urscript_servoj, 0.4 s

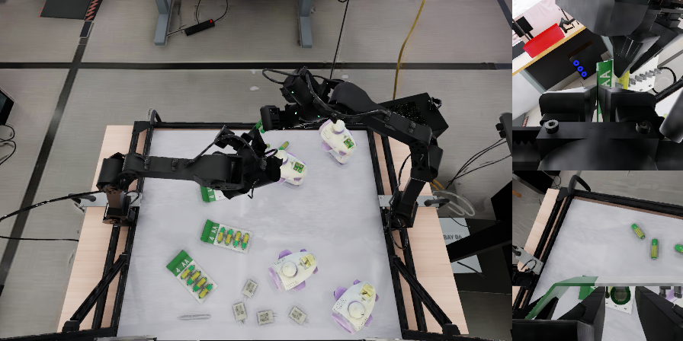R joints -25 103 112 -58 -1 47, 194 -30 311, 25 61 -75, 39 -78 -49, 20. L joints 0 111 103 -40 -74 162, 162 18 327, 96 -20 -21, -28 -84 -47, 1. Camera -287 16 1031, 42 0 -91, 1 -100 1
servoj([-0.4279, 1.8046, 1.9624, -1.0119, -0.0191, 0.8181]) # right
rq_move(190) # right
servoj([-0.0050, 1.9365, 1.7973, -0.7068, -1.2900, 2.8272]) # left
rq_move(251) # left

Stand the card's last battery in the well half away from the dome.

servoj([-0.4257, 1.8013, 1.9587, -1.0122, -0.0194, 0.8202]) # right
rq_move(255) # right
rq_move(255) # left
